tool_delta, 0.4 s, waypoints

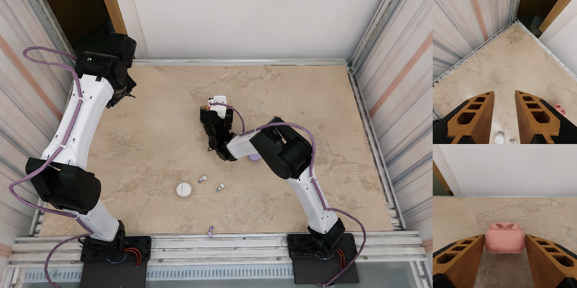R 5 892 660, -1 29 96, 100 0 1, 60. L -291 669 542, -38 82 43, 66 -9 75, 27. Camera 950, 0 87 50, 100 -1 0

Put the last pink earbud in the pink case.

R490501500500496499458 L500500500500500500499
